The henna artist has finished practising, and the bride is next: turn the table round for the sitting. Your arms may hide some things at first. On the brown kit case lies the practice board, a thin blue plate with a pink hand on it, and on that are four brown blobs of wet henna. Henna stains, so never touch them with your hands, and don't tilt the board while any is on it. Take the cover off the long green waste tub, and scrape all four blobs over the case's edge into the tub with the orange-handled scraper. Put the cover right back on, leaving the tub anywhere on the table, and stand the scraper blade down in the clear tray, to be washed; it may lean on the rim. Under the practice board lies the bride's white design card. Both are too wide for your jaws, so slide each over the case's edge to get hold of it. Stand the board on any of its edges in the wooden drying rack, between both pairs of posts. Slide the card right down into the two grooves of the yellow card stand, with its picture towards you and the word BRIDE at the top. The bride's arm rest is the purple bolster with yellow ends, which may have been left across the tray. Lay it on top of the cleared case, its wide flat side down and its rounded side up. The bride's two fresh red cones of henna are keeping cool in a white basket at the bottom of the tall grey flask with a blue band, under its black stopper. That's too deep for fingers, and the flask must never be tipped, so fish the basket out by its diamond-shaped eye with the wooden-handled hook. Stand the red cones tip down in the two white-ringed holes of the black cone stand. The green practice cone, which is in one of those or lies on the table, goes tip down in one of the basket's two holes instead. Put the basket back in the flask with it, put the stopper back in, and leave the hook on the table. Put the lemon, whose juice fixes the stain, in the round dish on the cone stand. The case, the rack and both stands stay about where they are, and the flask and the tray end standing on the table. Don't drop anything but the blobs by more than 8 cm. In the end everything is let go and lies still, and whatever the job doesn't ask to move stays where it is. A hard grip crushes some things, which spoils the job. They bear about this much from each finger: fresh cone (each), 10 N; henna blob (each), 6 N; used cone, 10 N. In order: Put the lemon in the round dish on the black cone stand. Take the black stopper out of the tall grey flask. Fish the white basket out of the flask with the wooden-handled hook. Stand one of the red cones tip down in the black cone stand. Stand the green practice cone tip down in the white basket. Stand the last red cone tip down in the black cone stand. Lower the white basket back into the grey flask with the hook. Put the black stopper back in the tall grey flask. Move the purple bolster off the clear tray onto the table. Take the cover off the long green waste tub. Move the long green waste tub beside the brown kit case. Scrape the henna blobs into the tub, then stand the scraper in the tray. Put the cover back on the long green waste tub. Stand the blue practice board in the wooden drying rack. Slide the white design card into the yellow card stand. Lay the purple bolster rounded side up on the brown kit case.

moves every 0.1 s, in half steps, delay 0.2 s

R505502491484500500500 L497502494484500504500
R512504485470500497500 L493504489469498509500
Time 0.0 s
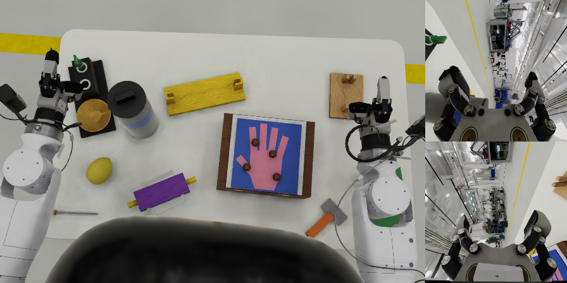C578 R583712329504511599498599489123e577694188 L415708341513513598503401513123e396688201

R518492482467502495500 L491492489467498511500
R516492480467502495500 L495494488465500512500
R514492480467500495500 L493492491467500511500
R516494482467500495500 L493488493469498509500
R519490486467502495500 L493490491467498510500
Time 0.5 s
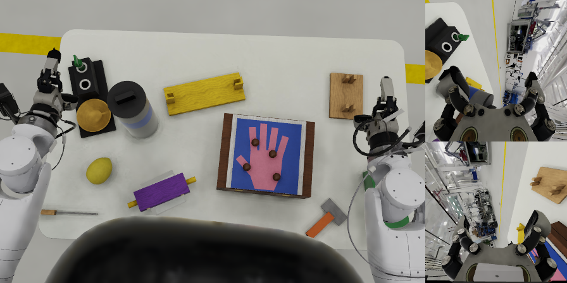C578 R586714324506542591500591458123e581692188 L414711337509546588512412545123e391686204

R517490486467502495500 L493488493467500511500
R517488486469500495500 L491488495467500511500
R517488486470500497500e583452540 L495490494469500509500e396410579
R519490488467502495500e631406545 L489496489463500516500e387376592
R522498480461498490500e636380554 L483502488460500518500e412372598
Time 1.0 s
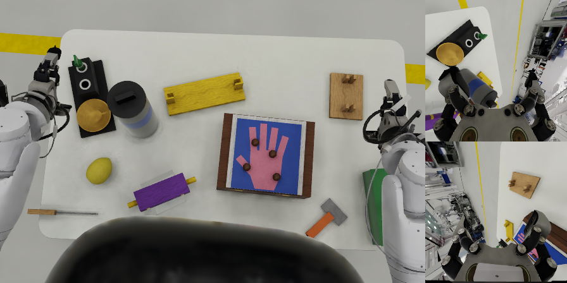C578 R589714319507567574499574433123e591687196 L413711334505572569516431571123e382678218

R528500477459498488500e615376562 L479500488460500518500e438376599
R532498477459500488500e587382565 L475496491462498518500e461386593
R532494483463500488500 L477492494463498516500
R529492485465500490500 L481492494465500514500
R527492485465500494500 L481490496467498513500
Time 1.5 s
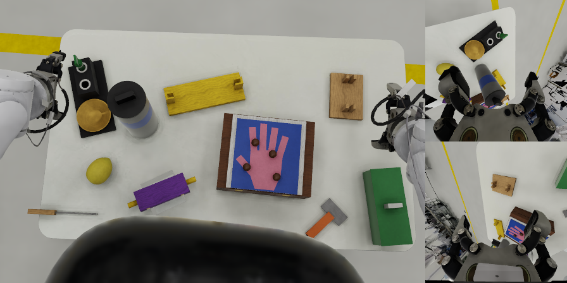C578 R592715313509588546502546411123e613663209 L411713328495592538522464591123e368651240

R531492485467502491500 L479490496465498516500
R527492493481502492500 L484488504481500510500e518424552
R522492496483500494500 L484488504481500510500e526418552
R515498488477500496500 L488494497477498510500
R519494492477502494500 L488492499479500510500
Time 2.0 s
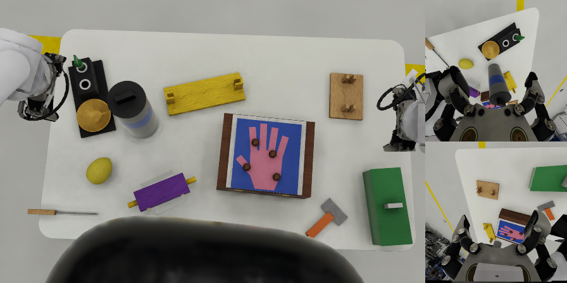C578 R595715309512597522503522402123e618644223 L409713326488598513523491597123e371631255

R517490494479502496500 L490492503491500507500
R517492494479500496500 L489492507
R519494492479500494500 L496498502
R518492496485500494500 Le509480507
R510494501495500494500 Le509480505
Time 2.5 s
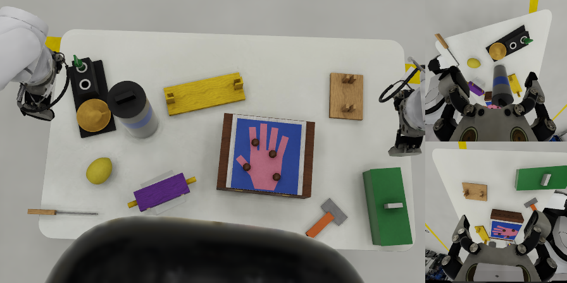C578 R597715305513599501502501400123e617628233 L408712326483599504523500597123e377618263

R506496501 L496496502
hold
hold
hold
hold
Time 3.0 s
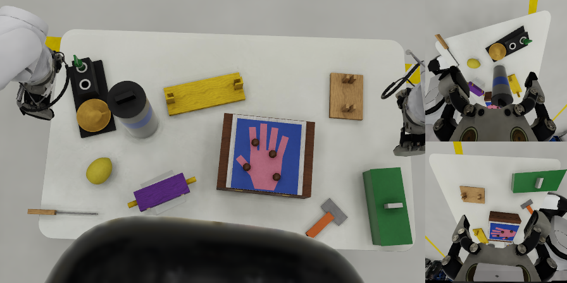C578 R599714306515599500502499400123e615622237 L407712326483598504523500597123e378616263

hold
hold
hold
hold
L506518483500484498492
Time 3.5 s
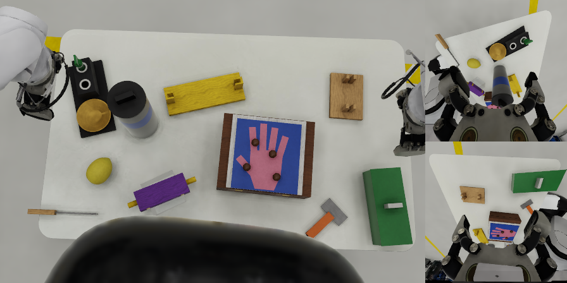C578 R599714305516599500502499400123e615622237 L407712326483598504523500597123e378616263

L513536467502470496492
L513546454500468496486
L511548453499466494490
L511548453499466494486
L511548453500466496490
L511546453498466496486
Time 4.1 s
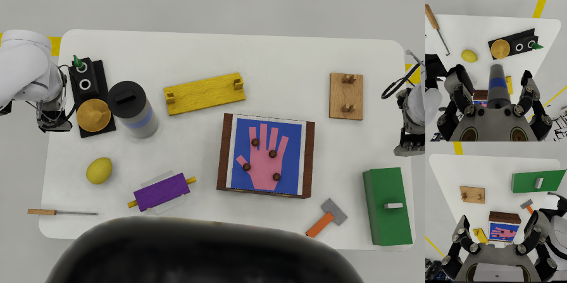C578 R599714305516599500502499400123e615622237 L411722317488599502492497600104e377618263

L511546451497466494490
L511548453500466496491
L513548450500466496495
L515546450499466494500e484540482
L515546452499466494500e482544478
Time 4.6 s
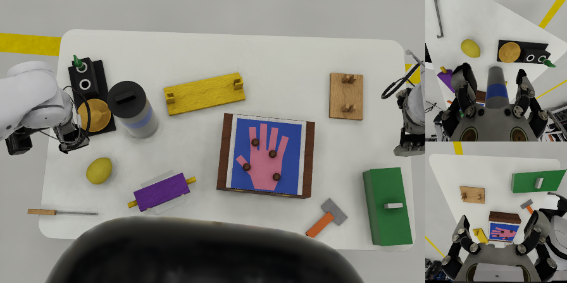C578 R599714305516599500502499400123e615622237 L415733307491600500460497591087e375624261

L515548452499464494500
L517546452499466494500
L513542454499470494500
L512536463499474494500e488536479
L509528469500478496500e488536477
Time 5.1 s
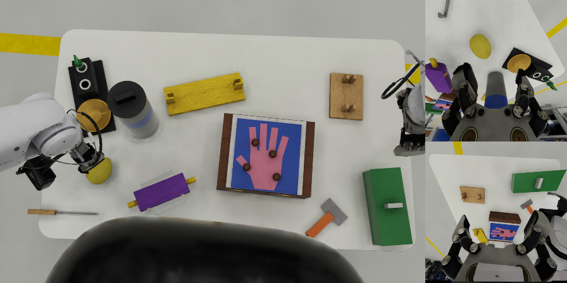C578 R599714305516599500502499400123e615622237 L419744296497600500433498574087e372632258

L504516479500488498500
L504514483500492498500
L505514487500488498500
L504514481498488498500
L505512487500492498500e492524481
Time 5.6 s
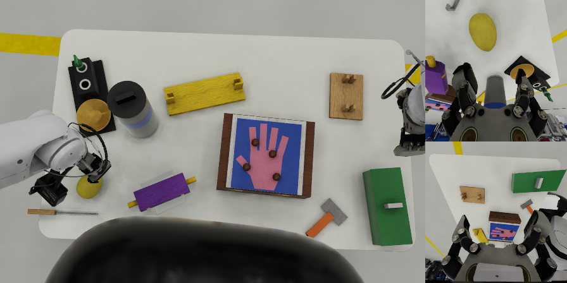C578 R599714305516599500502499400123e615622237 L420749291499600500423500564087e371637255

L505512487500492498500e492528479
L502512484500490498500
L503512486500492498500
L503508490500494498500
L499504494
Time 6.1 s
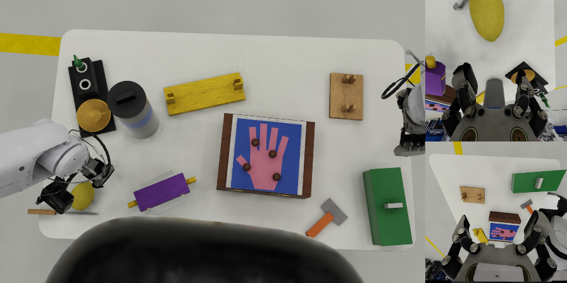C578 R599714305516599500502499400123e615622237 L421752289501600500418500558087e370641252

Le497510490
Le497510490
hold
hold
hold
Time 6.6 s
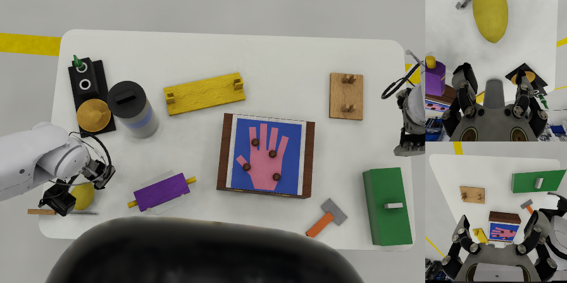C578 R599714305516599500502499400123e615622237 L422753288501600500418501557087e370642251

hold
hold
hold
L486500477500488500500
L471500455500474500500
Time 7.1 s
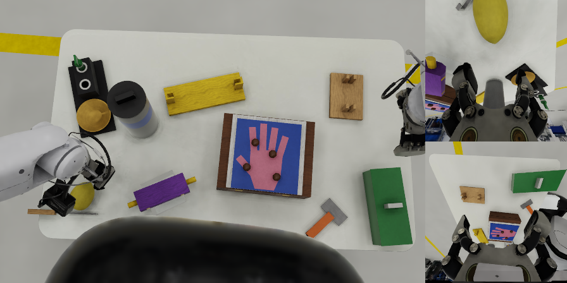C578 R599714305516599500502499400123e615622237 L421753288501600500418501557087e369642249

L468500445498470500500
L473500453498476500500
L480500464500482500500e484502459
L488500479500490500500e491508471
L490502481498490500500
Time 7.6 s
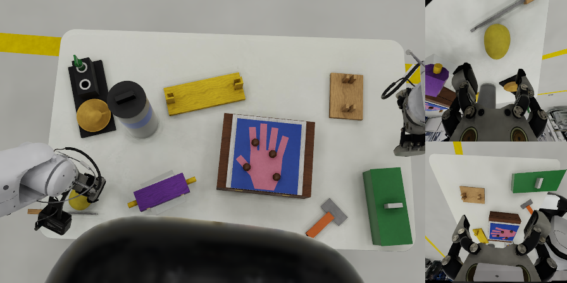C578 R599714305516599500502499400123e615622237 L415752278501600501408501538087e365640242

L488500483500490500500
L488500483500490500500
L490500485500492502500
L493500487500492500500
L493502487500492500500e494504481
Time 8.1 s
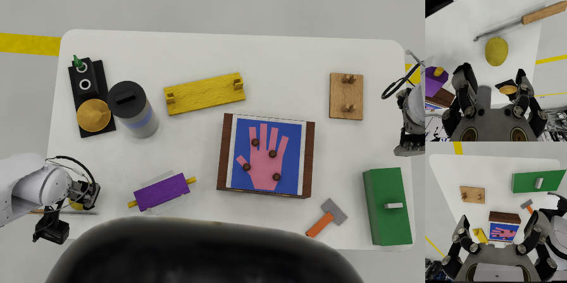C578 R599714305516599500502499400123e615622237 L412752274500600500405500531087e363640237

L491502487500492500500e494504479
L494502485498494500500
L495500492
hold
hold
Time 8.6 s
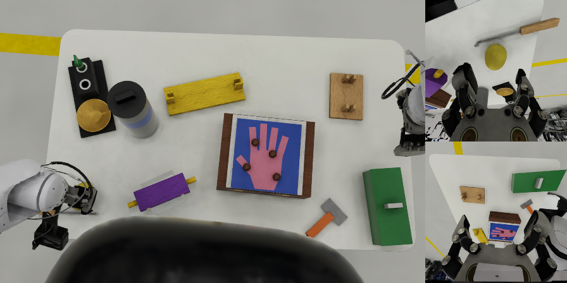C578 R599714305516599500502499400123e615622237 L411752271501600500403501526087e362640234

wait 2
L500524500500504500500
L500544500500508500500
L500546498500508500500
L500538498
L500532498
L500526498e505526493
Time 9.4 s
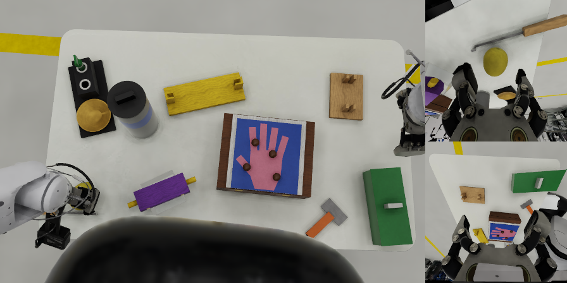C578 R599714305516599500502499400123e615622237 L411760271501600500405501530087e363644236

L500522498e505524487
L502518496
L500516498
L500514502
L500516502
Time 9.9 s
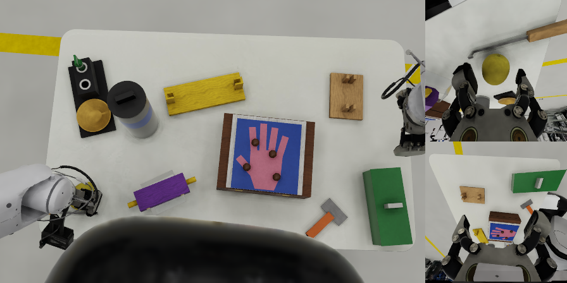C578 R599714305516599500502499400123e615622237 L411765270501600500405501530087e365649235

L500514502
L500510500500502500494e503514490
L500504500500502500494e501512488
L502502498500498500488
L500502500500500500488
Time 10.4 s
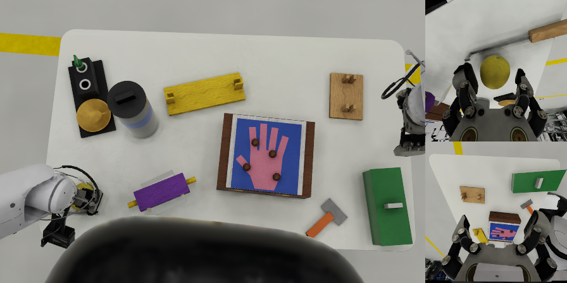C578 R599714305516599500502499400123e615622237 L411767271501600500405501531082e365651235

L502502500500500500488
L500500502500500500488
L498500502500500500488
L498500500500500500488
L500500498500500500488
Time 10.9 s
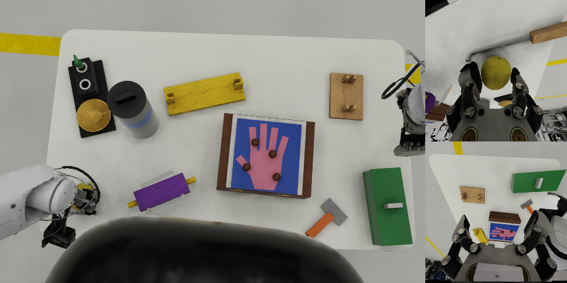C578 R599714305516599500502499400123e615622237 L411767271501600500405501530062e365651234

L500500498500500500494
L500500498500500500494
L500500498500500500494
L500500498500500500504
hold
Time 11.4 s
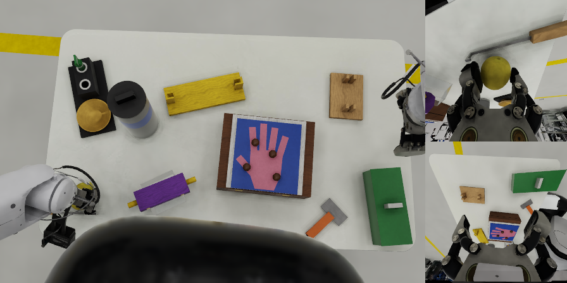C578 R599714305516599500502499400123e615622237 L411767271501600500405501530062e365650234

hold
L501462510
L500422520500502500500
L504436556504506500500
L506472574504510500500
L509488582502510500500
L506492556e511526509
L506492556504506500500e513528507
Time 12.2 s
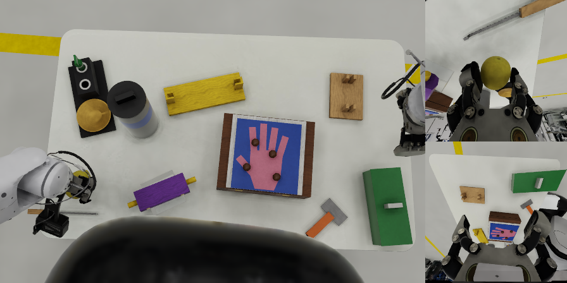C578 R599714305516599500502499400123e615622237 L412757281500600499407501536062e365649236

L506496560500508498500
L508492578502508498500
L504490560502506500500
L506490558502506500500
L507492570502508500500
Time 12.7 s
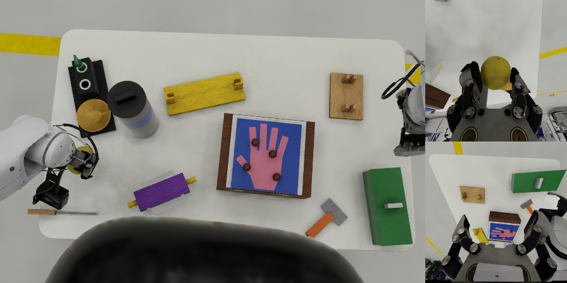C578 R599714305516599500502499400123e615622237 L413755295501600499409501542062e369655241

L507490582502510500500e534532533
L506490558502506500500e524526520
L508492555502504498500
L506494562500508500500
L507488582502508500500
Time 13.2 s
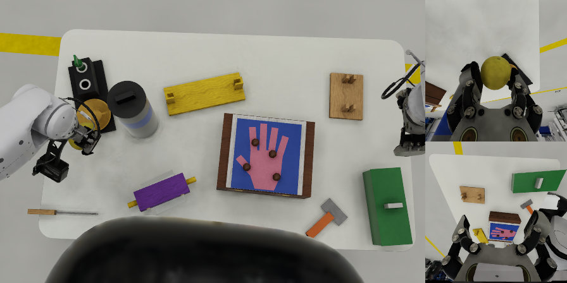C578 R599714305516599500502499400123e615622237 L414754309501600499413501549062e375659248

L508492555502506500500
L505504546502504500500
L505516544500506500500
L504512542500504500500
L504518524
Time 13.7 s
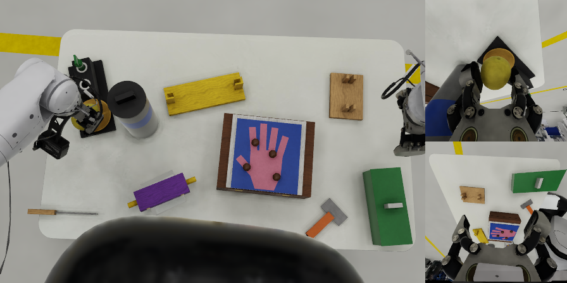C578 R599714305516599499502499400123e615622237 L414755323500600499416501554062e382662256

L503522510
L502524502
L502520502
L502516502
L502514502
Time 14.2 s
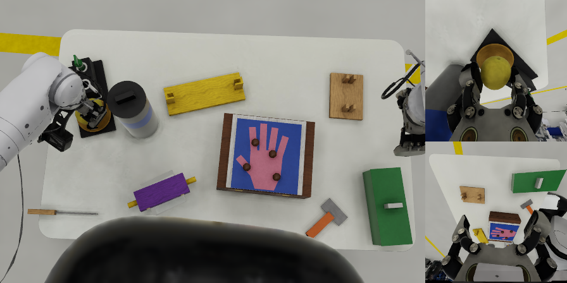C578 R599714305516599499502499400123e615622237 L415760326500600499416501554062e387664259

L502510502
L502510500
L502512502
L502510502
L502504502500502500514
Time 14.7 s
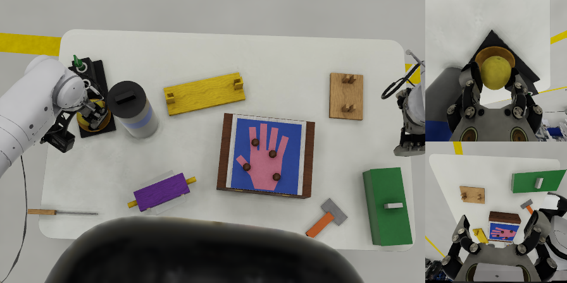C578 R599714305516599499502499400123e615622237 L415763326500600499416501555062e389666259

L502500502502502500513
L502500502502500500509
hold
hold
hold
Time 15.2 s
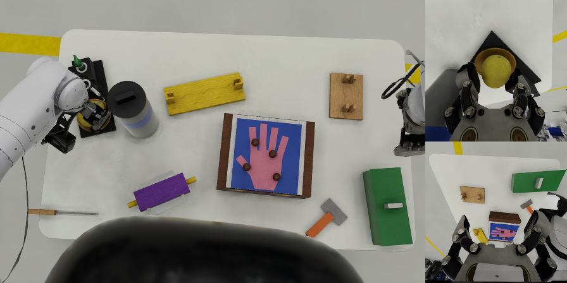C578 R599714305516599499502499400123e615622237 L415764326500600500416500555074e388665259

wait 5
L500456502
L498412502
L487396513502512500494
L478406516502524500494
L470414521500530500488
L466416524500532500489
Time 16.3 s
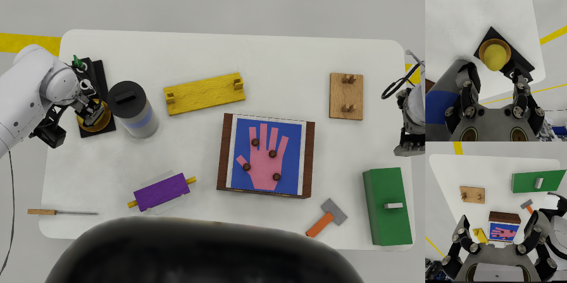C578 R599714305516599499502499400123e615622237 L413746327500600499422501562069e383659258

L464416526502534500488
L464418524502534500489
L476418523502530500488
L488420521502528500488
L518422520502522500491
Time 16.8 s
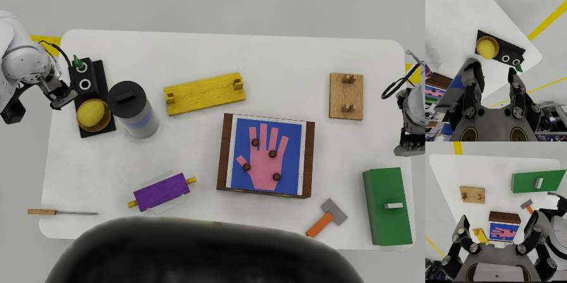C578 R599714305516599499502499400123e615622237 L405726332500600499445501584049e378650259

L538426518502516500500e504458524
L570432511502512500500e511458529
L577438506502508502500
L580456494500508500500
L571470485500508500500
